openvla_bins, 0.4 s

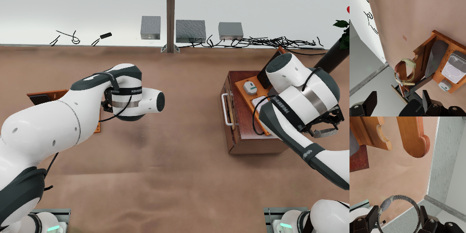R 504 47 733, 69 52 50, 71 -35 -61, 69. L -336 -98 939, -81 -14 56, 7 94 33, 74. Camera 1021, 2 -45 -89

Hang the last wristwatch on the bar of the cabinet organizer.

135 111 128 109 125 123 85 127 128 128 128 128 128 213
